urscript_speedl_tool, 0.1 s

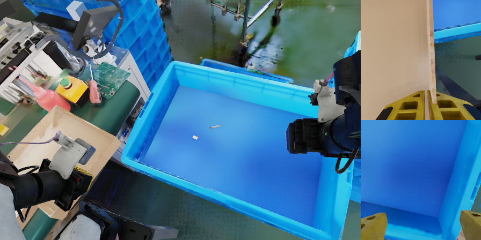R 213 463 168, 5 96 26, 99 -2 -12, 69. L -302 473 117, 19 91 37, 86 2 -50, 2. Camera 744, -14 87 46, 99 16 0

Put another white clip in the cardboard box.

speedl(in_tool([0.000, 0.000, 0.000, -0.02, 0.02, 0.03]), a=5) # right
rq_move(66) # right
speedl(in_tool([-0.083, -0.227, -0.062, 0.06, 0.06, -0.20]), a=5) # left
rq_move(251) # left
